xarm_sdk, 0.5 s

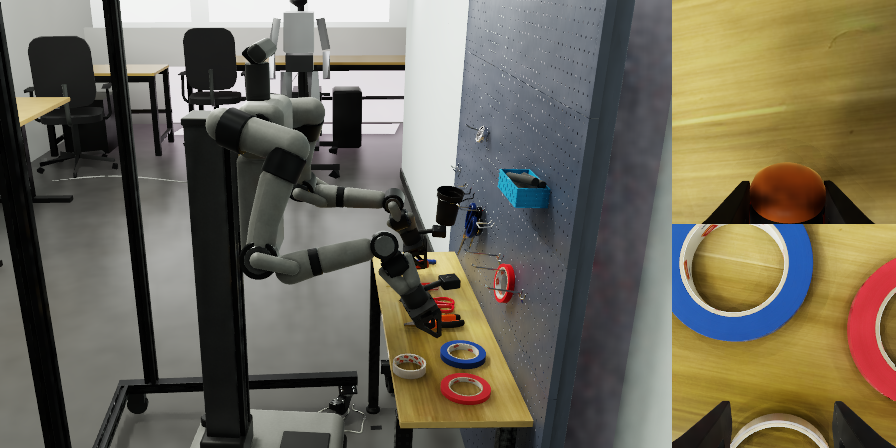R 477 -232 111, 48 14 -87, 27 -96 -1, 41. L 479 315 47, 42 14 -90, -4 -98 -18, 29. Base. Camera 355 -1697 907, -7 94 -34, 100 8 0
right.set_servo_cartesian([476.6, -231.8, 110.6, -179.3, -29.8, 15.1])
right.set_gripper_position(389)
left.set_servo_cartesian([478.7, 315.4, 46.7, -168.9, -24.2, -6.7])
left.set_gripper_position(271)
base.move(0.0, 0.0, 0.0)

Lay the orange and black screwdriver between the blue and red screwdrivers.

right.set_servo_cartesian([476.5, -231.7, 110.5, -179.2, -29.7, 15.1])
right.set_gripper_position(400)
left.set_servo_cartesian([498.6, 316.8, 34.8, -168.9, -23.5, -6.7])
left.set_gripper_position(0)
